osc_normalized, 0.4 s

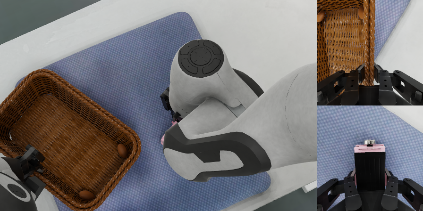R 371 -139 59, 0 0 -100, -90 -43 0, 47. L 403 189 90, 17 -32 -93, -44 82 -36, 12. Camera 112 51 1054, 31 -14 -94, -42 -91 0

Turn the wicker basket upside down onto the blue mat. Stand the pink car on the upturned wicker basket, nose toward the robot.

[0.004, -0.064, 0.186, -0.009, 0.000, 0.068, 0.84, 0.001, -0.046, 0.313, -0.016, 0.120, 0.056, 1.00]
